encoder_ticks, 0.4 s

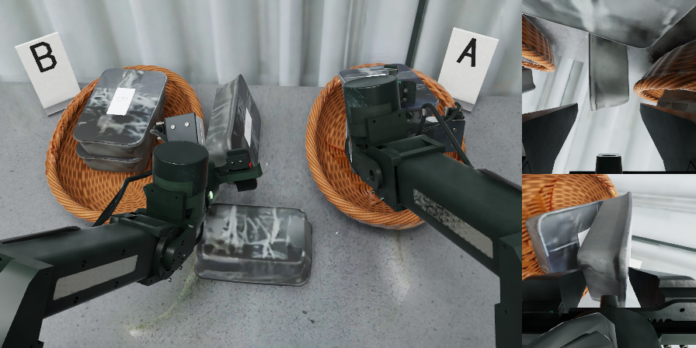R joints 17 121 90 -1 32 100, 579 -157 142, 85 -29 -45, 47 -1 88, 52. L joints -19 111 62 24 -10 -20, 520 107 105, 90 -13 -41, 2 96 -27, 69. Camera -1 1 699, 64 5 -77, 4 -100 -3
2241,3422,3070,2037,2415,3191,52,1837,3313,2757,2319,1940,1815,69

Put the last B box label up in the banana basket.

2243,3442,3061,2070,2447,3205,11,1837,3315,2757,2318,1939,1815,68
